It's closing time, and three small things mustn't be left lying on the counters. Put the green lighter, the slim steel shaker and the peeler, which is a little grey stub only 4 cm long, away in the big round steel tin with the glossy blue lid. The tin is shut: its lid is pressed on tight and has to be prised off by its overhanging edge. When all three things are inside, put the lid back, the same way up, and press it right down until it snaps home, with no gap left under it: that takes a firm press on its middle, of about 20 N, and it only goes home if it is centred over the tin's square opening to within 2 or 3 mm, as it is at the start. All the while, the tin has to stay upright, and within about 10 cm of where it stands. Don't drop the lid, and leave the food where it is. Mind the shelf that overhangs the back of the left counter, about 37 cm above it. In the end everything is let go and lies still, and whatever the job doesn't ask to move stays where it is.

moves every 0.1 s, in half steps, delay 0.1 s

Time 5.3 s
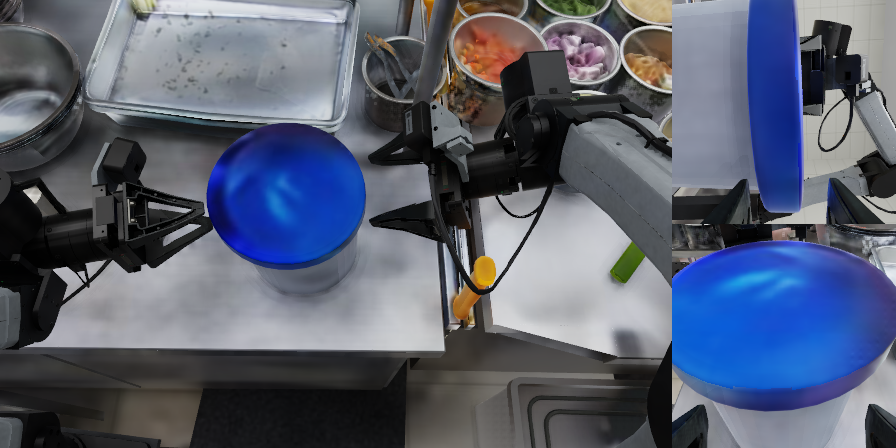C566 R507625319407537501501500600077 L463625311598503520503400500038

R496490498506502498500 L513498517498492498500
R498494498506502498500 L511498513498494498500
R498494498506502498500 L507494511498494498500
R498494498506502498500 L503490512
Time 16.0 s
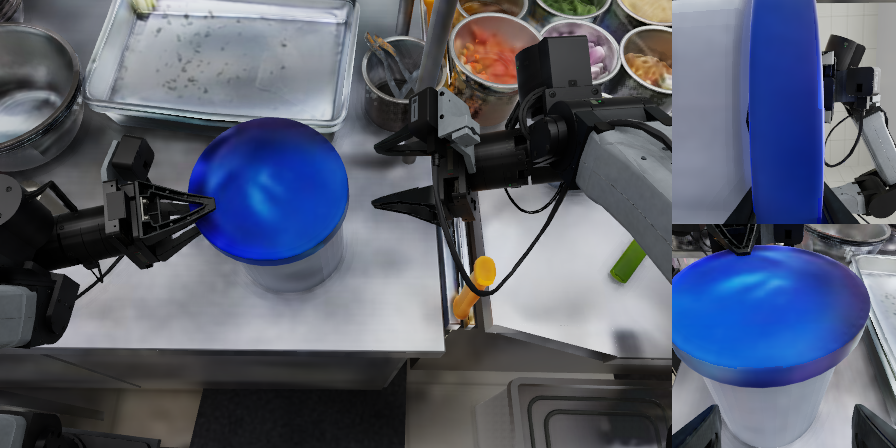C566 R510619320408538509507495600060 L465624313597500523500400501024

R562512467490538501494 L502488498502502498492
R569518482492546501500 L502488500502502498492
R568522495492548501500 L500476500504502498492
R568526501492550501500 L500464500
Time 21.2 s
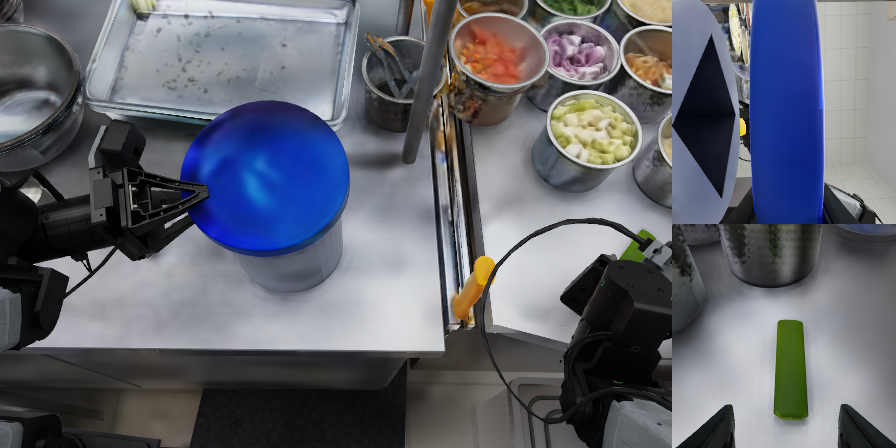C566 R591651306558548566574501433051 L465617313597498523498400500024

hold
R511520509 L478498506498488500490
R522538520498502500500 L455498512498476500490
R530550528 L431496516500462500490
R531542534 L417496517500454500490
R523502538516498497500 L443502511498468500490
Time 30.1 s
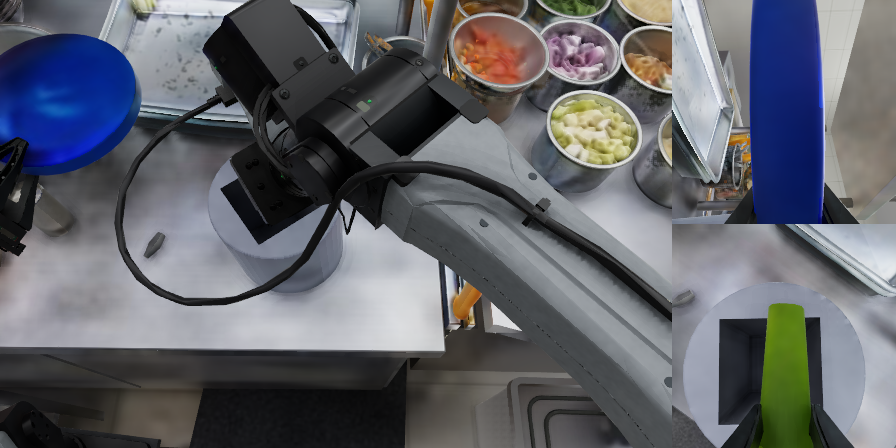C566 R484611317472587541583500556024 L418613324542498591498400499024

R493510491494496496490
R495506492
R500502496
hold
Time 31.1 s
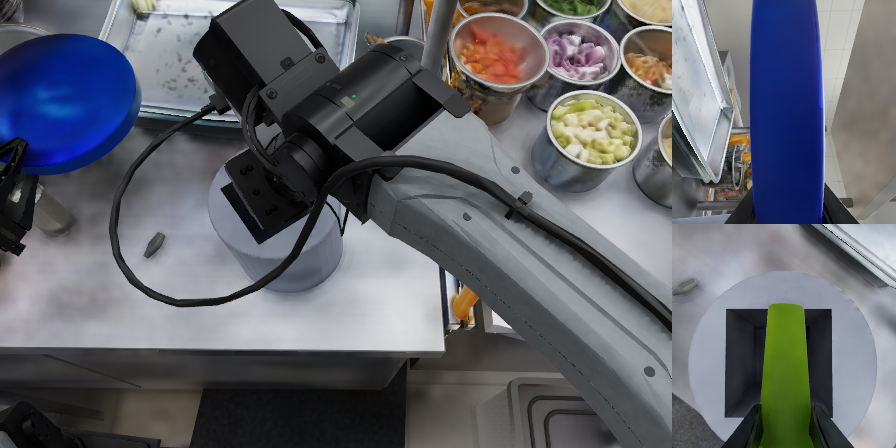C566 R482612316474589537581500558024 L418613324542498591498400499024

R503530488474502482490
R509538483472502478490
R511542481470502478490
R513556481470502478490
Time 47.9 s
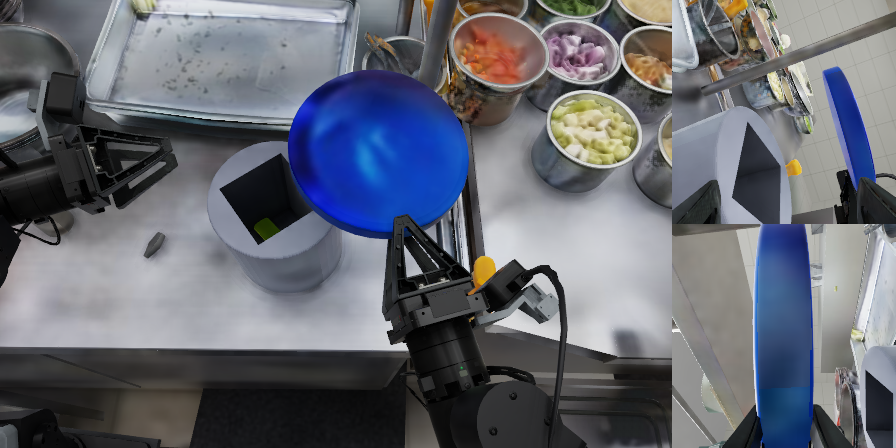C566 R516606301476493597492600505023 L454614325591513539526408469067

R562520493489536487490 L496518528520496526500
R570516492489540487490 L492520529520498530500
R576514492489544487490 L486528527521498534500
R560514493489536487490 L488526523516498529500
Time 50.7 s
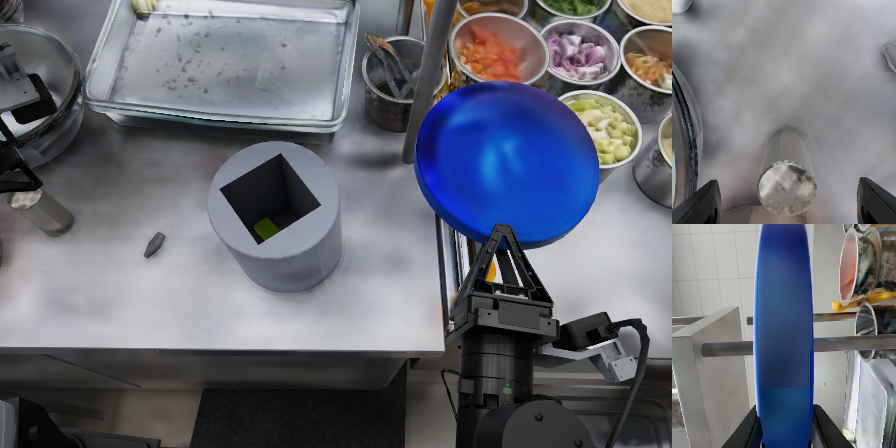C566 R537605298515498599497600502023 L405631331517597516562502421067

L478518472483506511500
L480518474483506509500
L480520474483506509500
L480520474483506509500
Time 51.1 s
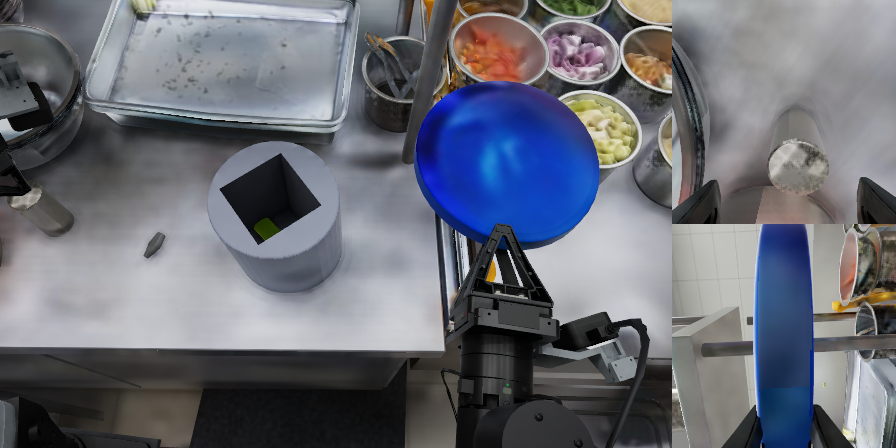C566 R537605298515498599497600502023 L402631330510598514559506420067

L482520475483506509500
L486518477484504505500
L492518479486502501500
L496516478486502499500
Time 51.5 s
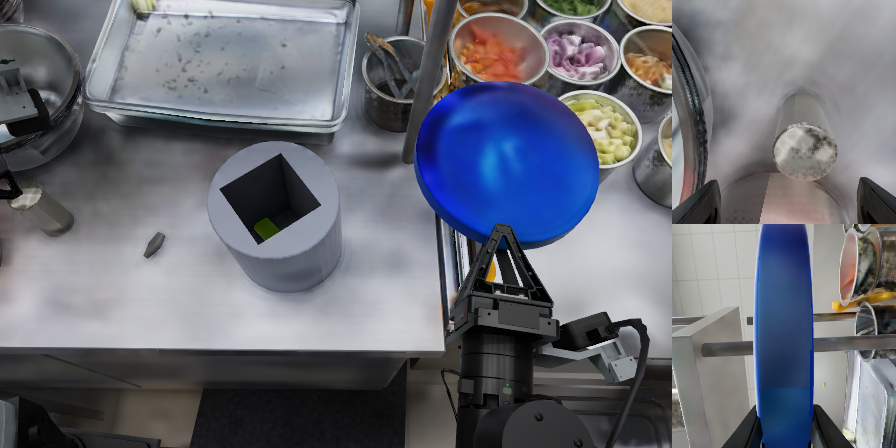C566 R537605298515498599497600502023 L399632330505599512557507418067

L498516478486502499500
L498516478486502497500
L500516478486500497500
L500514480488500497500
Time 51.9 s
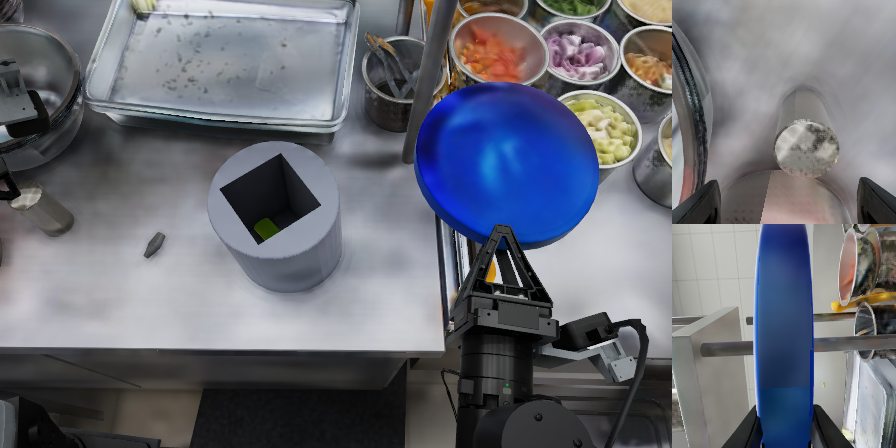C566 R537605298515498599497600502023 L399633329505599511557506418067

L503508484490500497500
L503504488494500498500
L501502492
hold
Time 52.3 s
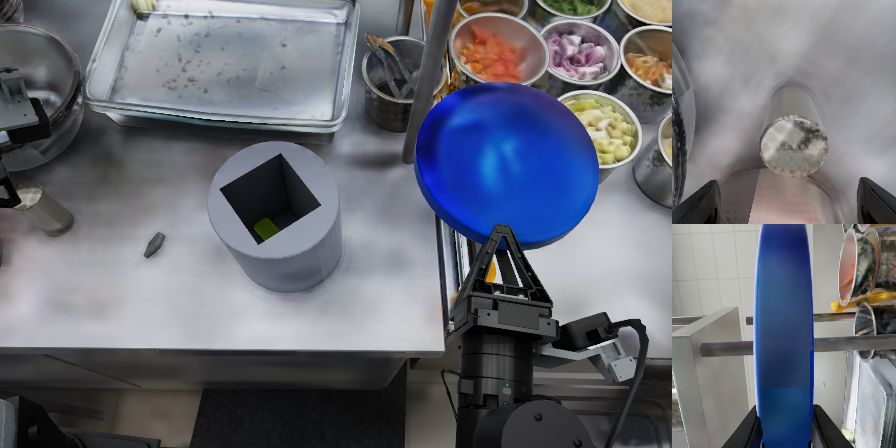C566 R537605298515498599497600502023 L399634328505600507557503418067

hold
hold
hold
L502520500
L504538500
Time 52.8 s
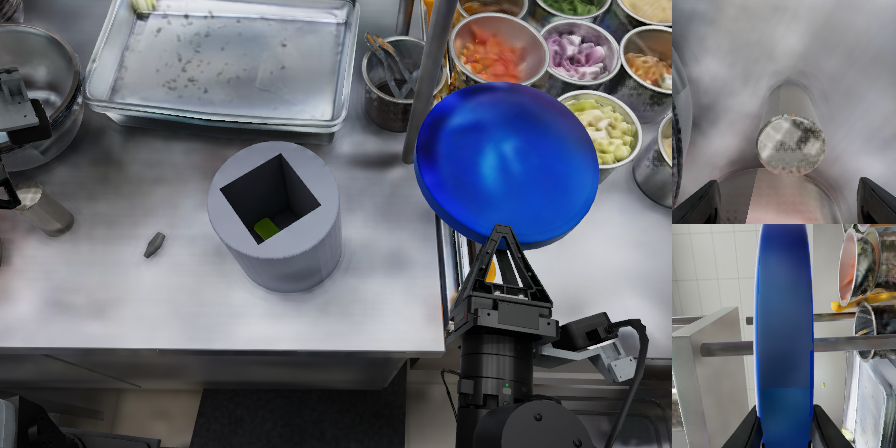C566 R537605298515498599497600502023 L399634327505600506557502418067

L506544500
L504540506
L503532514506500502500
L501528516506500502500
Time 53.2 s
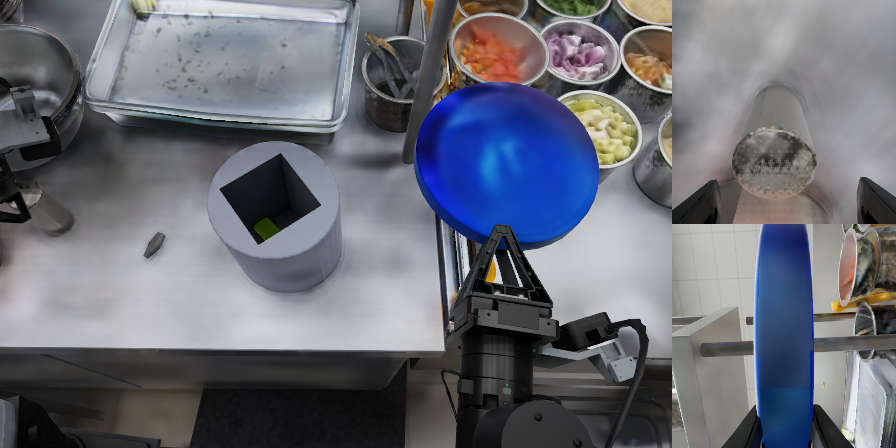C566 R537605298515498599497600502023 L399640325506600504557500418067

L501526514506500502500
L503524512
L503524510
L503524510
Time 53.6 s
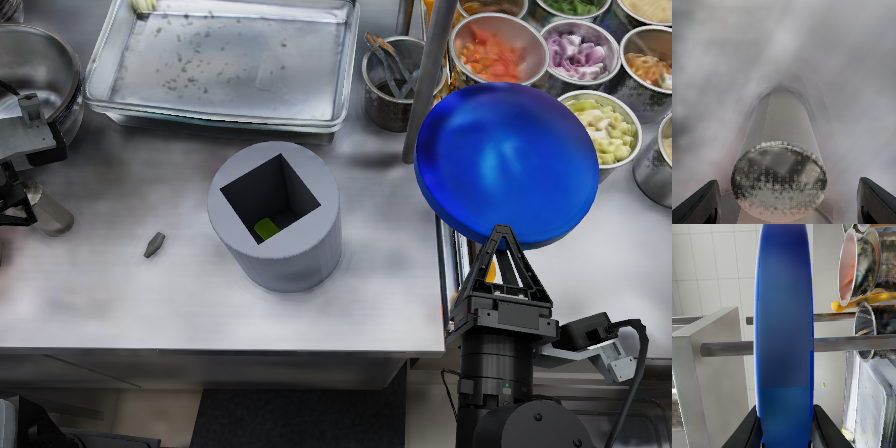C566 R537605298515498599497600502023 L399643326506600505557501418067

L503526510
L503522508
L503516508
L503508508
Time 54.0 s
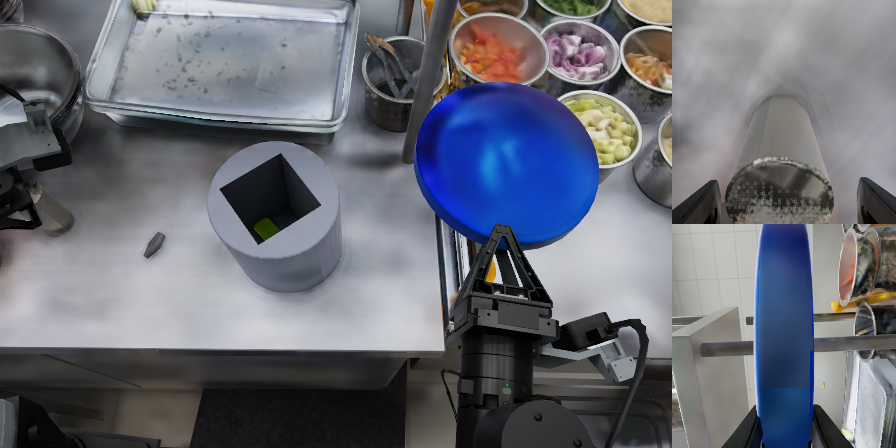C566 R537605298515498599497600502023 L399646326506600506557501418067

L503506508502500500495
L504508506502500500495
L504506504502500500490
L504504504500500500490
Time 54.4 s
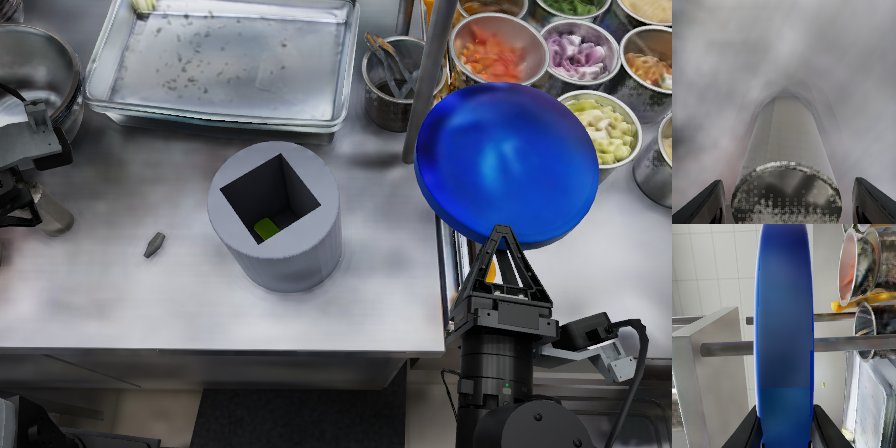C566 R537605298515498599497600502023 L399646327505600506557502418061

L504500504500500500490
L504500504500500500490
L500498504502498500490
L500498502502498500490
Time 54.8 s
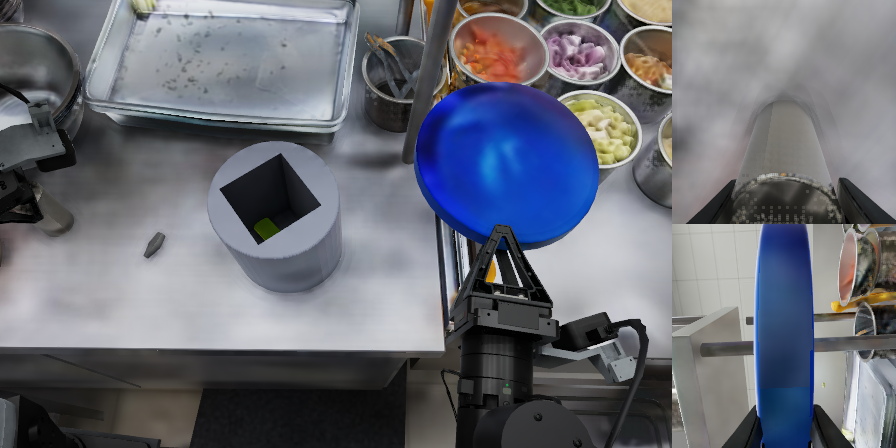C566 R537605298515498599497600502023 L400647327506600506557502418045

L500498500500500500490
L500498500500500500495
L500498500500500500495
L500498500500500500495
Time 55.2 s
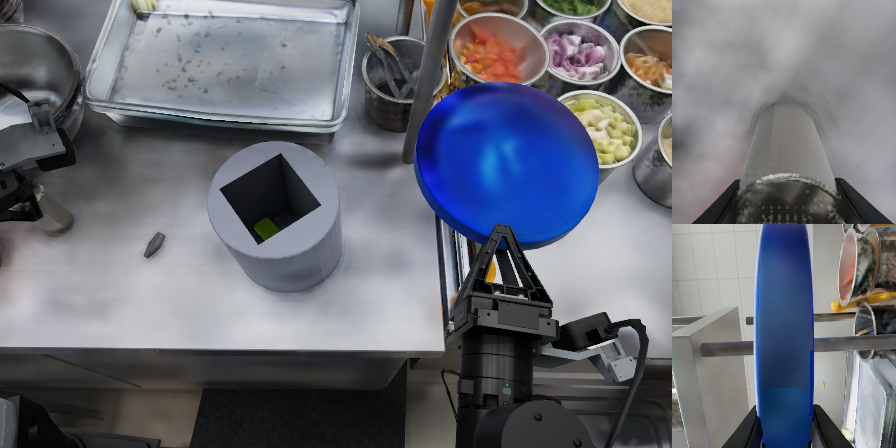C566 R537605298515498599497600502023 L400647327505600506557502418043

L500498500500500500505
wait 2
L504466498
L507436493
L534412475502500500500
L559398455506500500500
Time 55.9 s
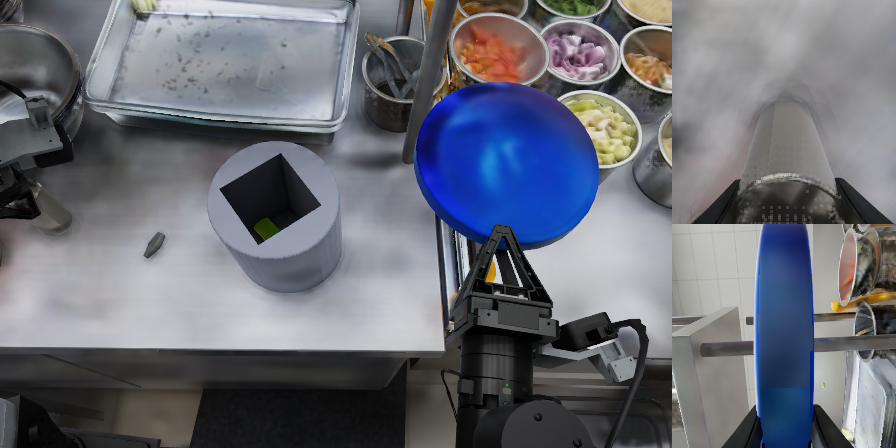C566 R537605298515498599497600502023 L400644327506600506557502418043

L575410436
L577430432
L571456432498494496500
L569470434496492496500
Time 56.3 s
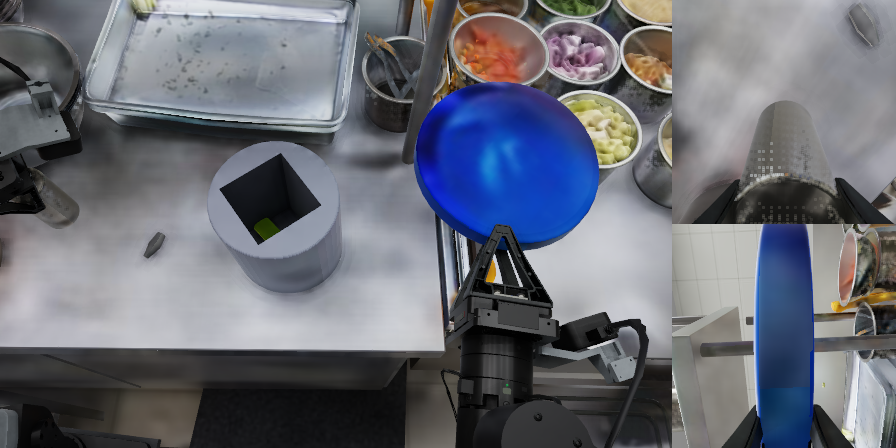C566 R537605298515498599497600502023 L412630321505599511555506417043

L569466440498492496500
L568460448500492496500
L579446454502492496500
L591436457500490496500
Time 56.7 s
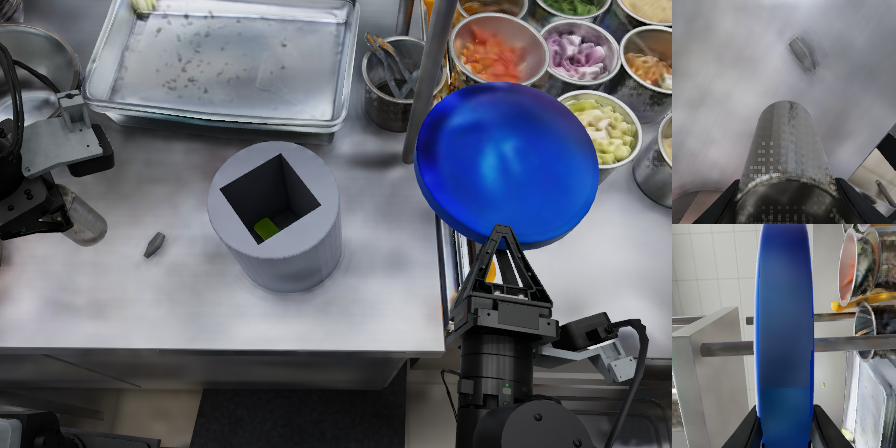C566 R537605298515498599497600502023 L424625313507599510554505416043

L600422470504490496500
L601412480506488494500
L587426489504484494500
L578444496500484496500
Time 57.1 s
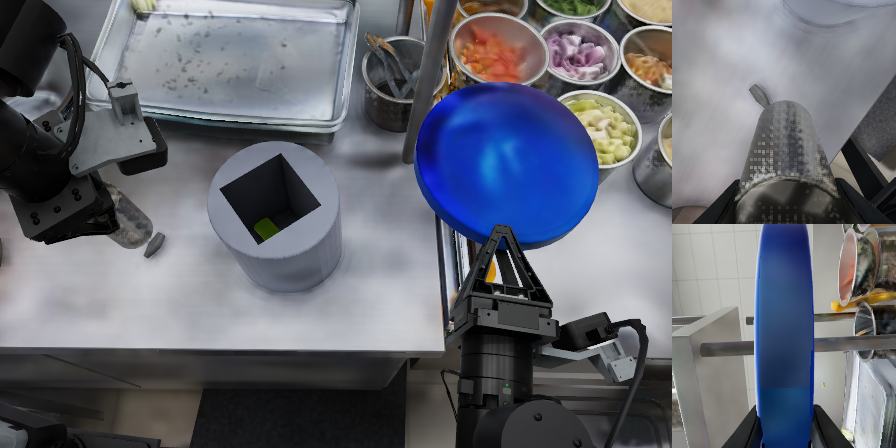C566 R537605298515498599497600502023 L442614309511599512553505415043

L570462500498484498500
L571470510500486498500
L572472518502488496500
L572474522504490496500
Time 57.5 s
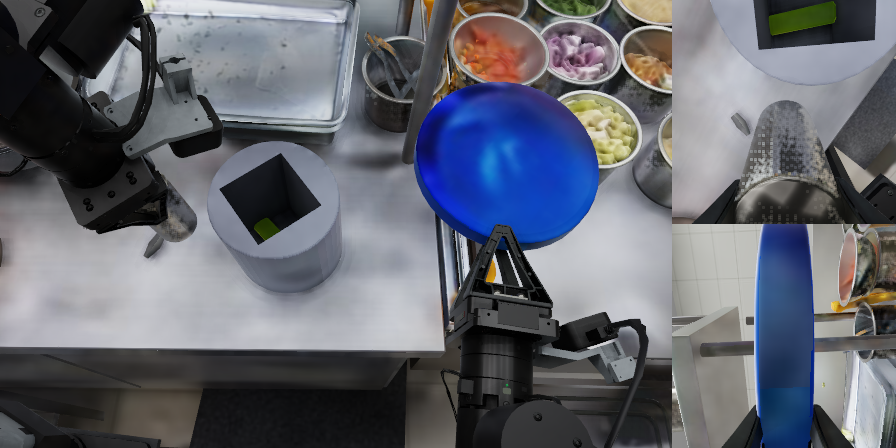C566 R537605298515498599497600502023 L456608309512599511555502417043

L572480528504490494500
L568486529504492496500
L559488529504492496500
L548490524504494496500
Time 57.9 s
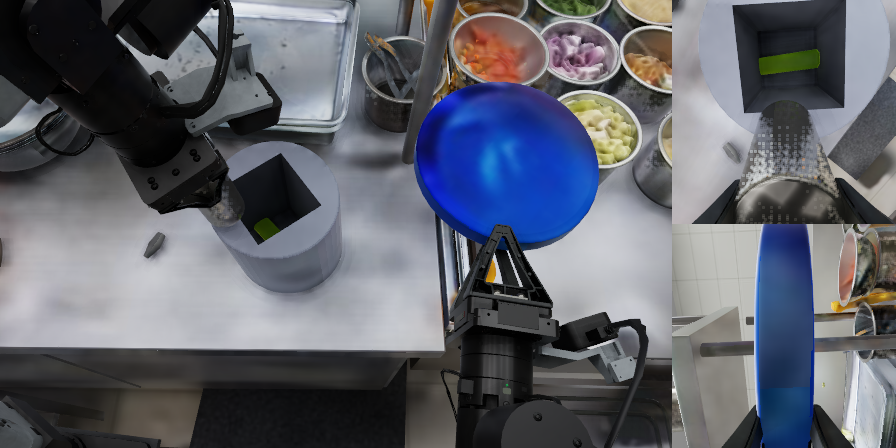C566 R537605298515498599497600502023 L470606313514598511557500418043

L532490520504494496500
L525488516506496496500
L523488514506496496500
L525488514506498496500
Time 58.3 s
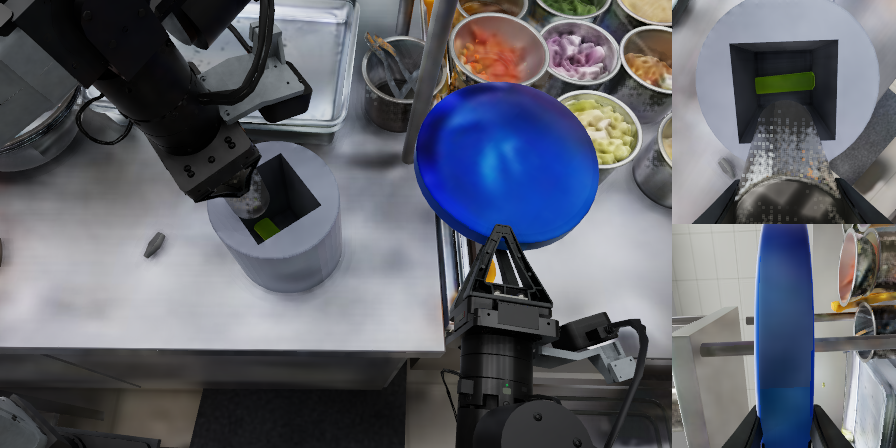C566 R537605298515498599497600502023 L474606315515598511559500419043

L523490516506498498500
L521490516
L521490514
L519490513
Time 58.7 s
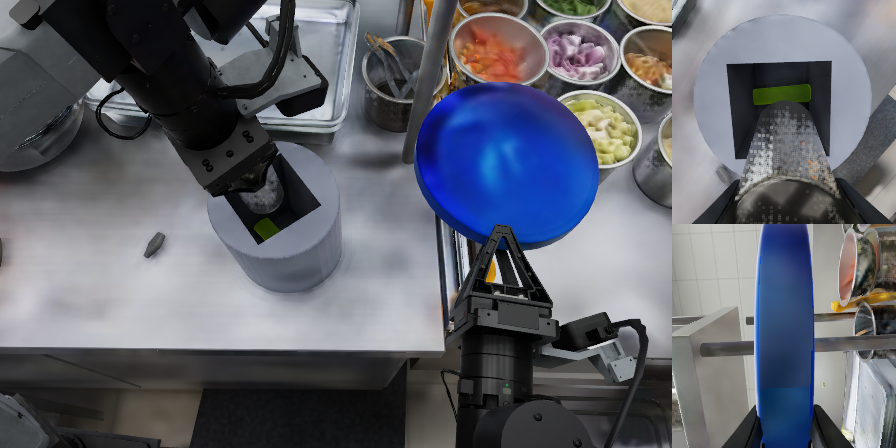C566 R537605298515498599497600502023 L477606316516598511559500419043

L515490513504500498500
L509492511
L503492510
L502492506
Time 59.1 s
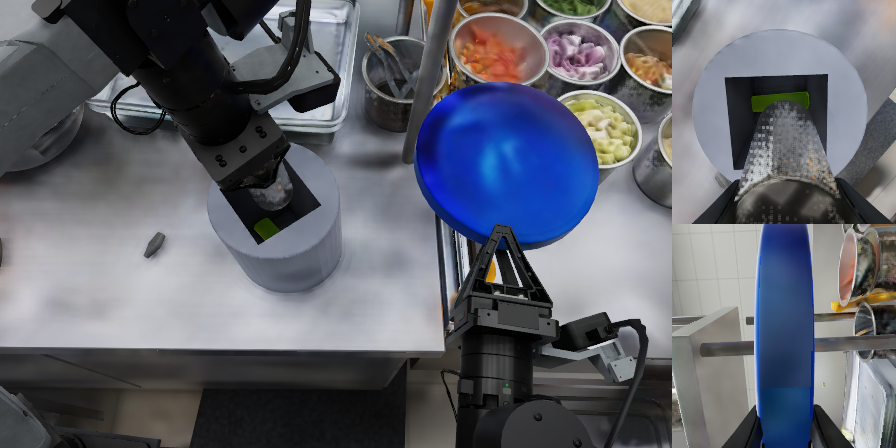C566 R537605298515498599497600502023 L480606317516598511559500419043

L502492506
L501490508
L503490508
L502492506
L500496506
L500500504
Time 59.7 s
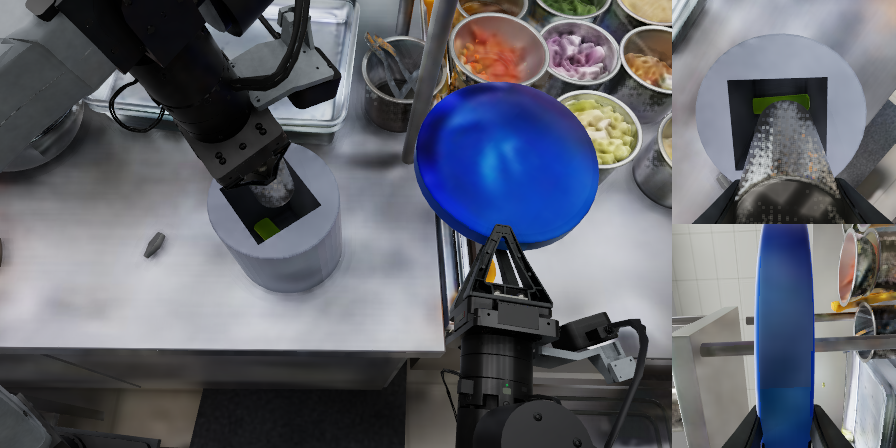C566 R537605298515498599497600502023 L480605317517598512559500419043

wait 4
L500522506496500506500
L501544510493500513500
L501566510487500519500
L498580506484500523500
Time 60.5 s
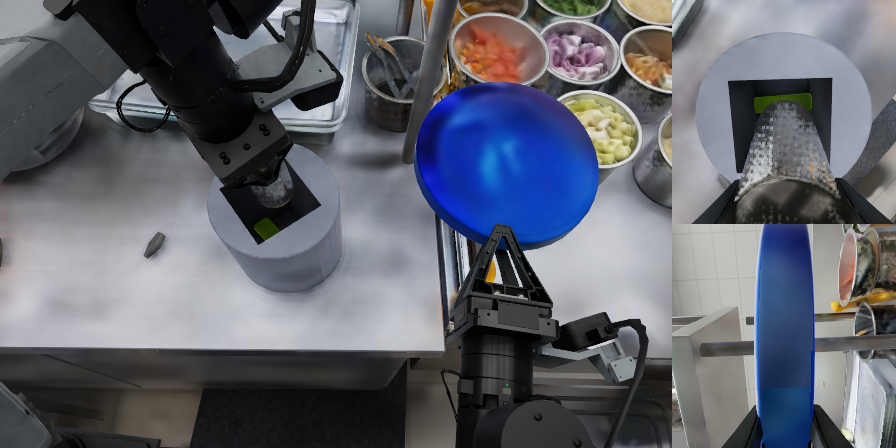C566 R537605298515498599497600502023 L480608318514598511559500419043

L498586500487500519500
L498588494491500513500
L498584494495500508500
L502572498498500504500
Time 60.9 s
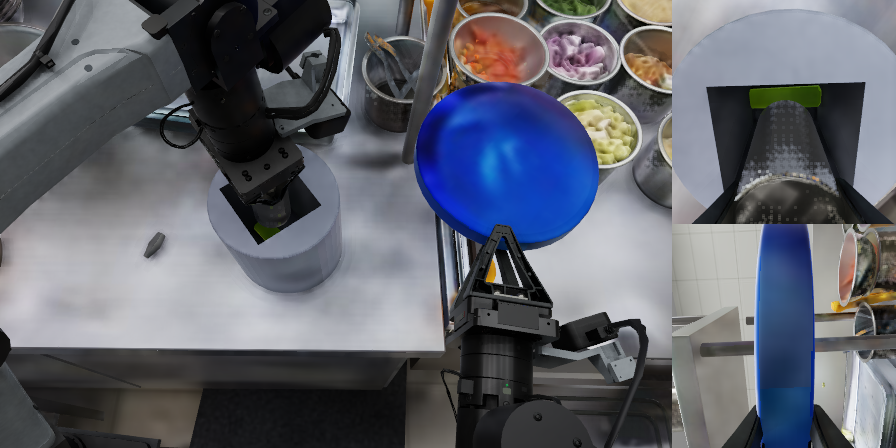C566 R537605298515498599497600502023 L480621319504600503559500419043

L506548502
L506540500500500502500
L504534498498500504500
L502536494495500508500
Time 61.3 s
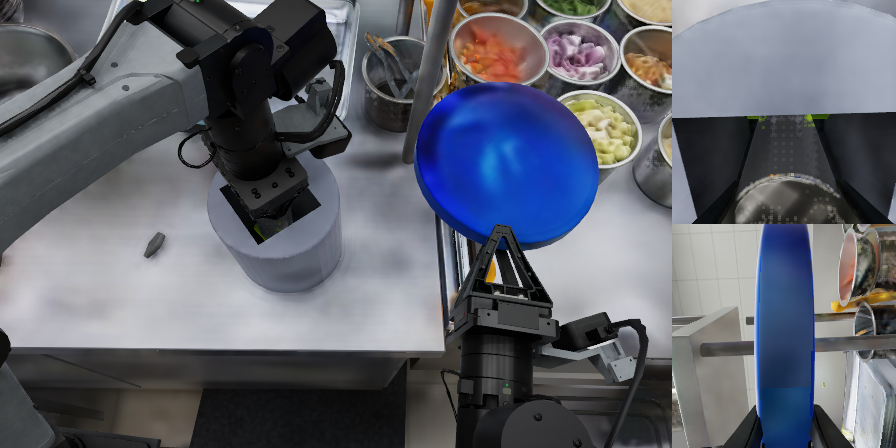C566 R537605298515498599497600502023 L480629320503600503559500419043

L497540490493500511500
L495540488491500511500
L495536486491500511500
L495532486493500509500
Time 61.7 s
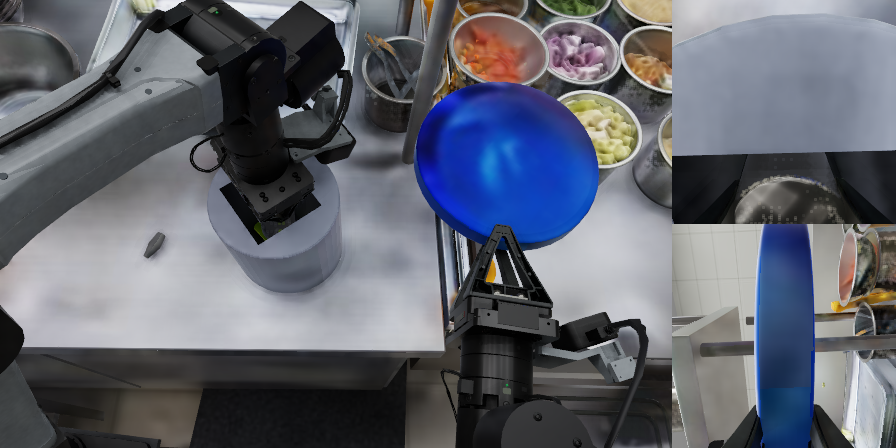C566 R537605298515498599497600502023 L481633320501600502559501419043

L493532487493500509500
L493532485493500509500
L493526487493500509500
L493522485493500509500
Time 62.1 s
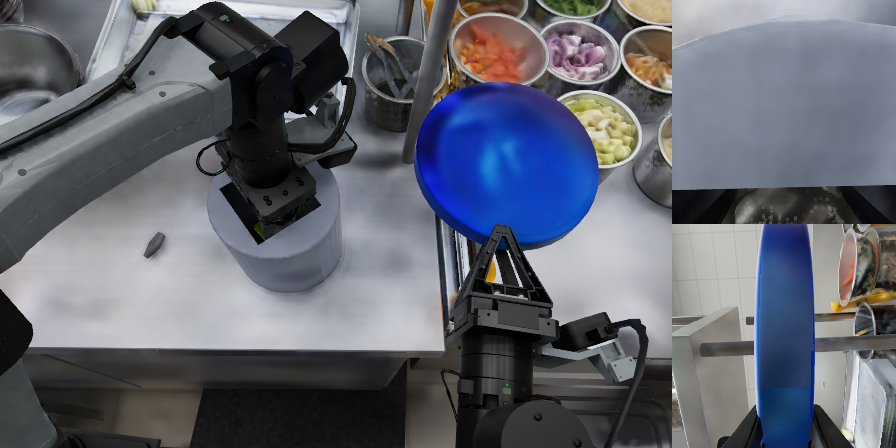C566 R537605298515498599497600502023 L481636320500600501559501419043

L493516485493500507514
L493512485494500506507
L493512485494500506500
L489512487494500506500
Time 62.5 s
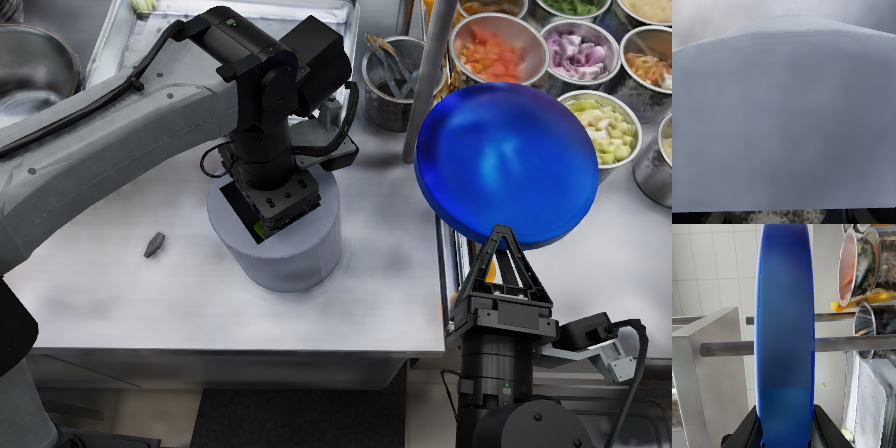C566 R537605298515498599497600502023 L481637320499600501559501419052

L491512487494500506500
L493510487494500504500
L495508488494500504500
L495506490
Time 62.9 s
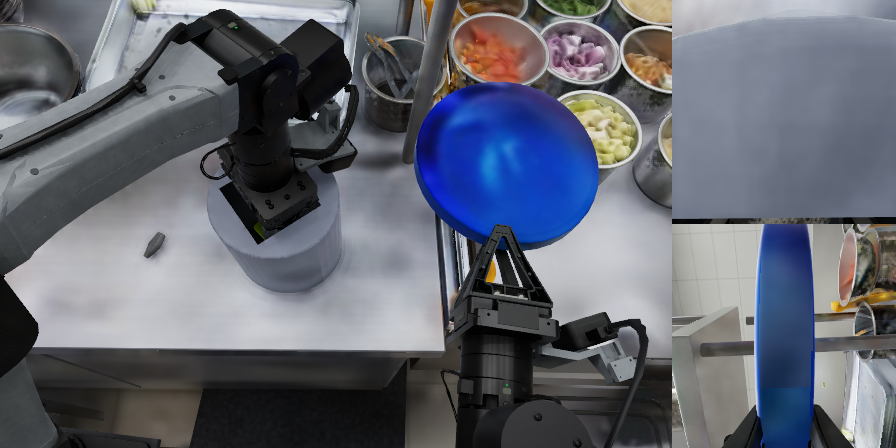C566 R537605298515498599497600502023 L481638320497600501559502420050

L497504492
L500502494
L500500496
hold
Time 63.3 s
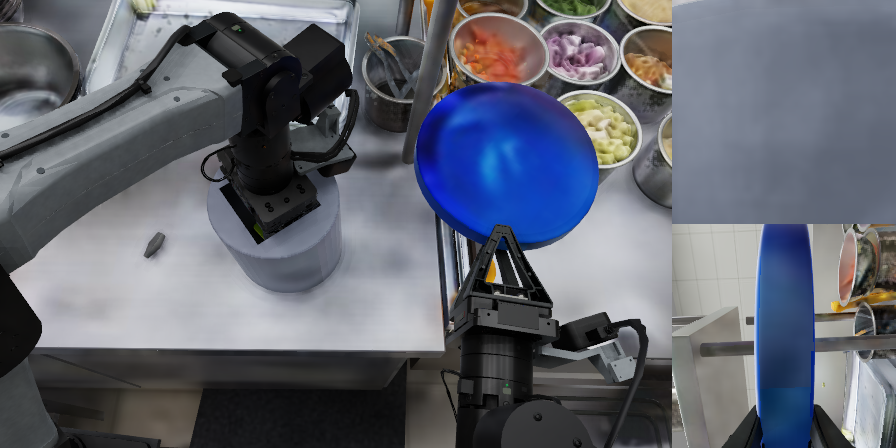C566 R537605298515498599497600502023 L480639319496600499559502419050

hold
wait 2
L502464500505500492500
L502430500511500483500
L486396495518496474495
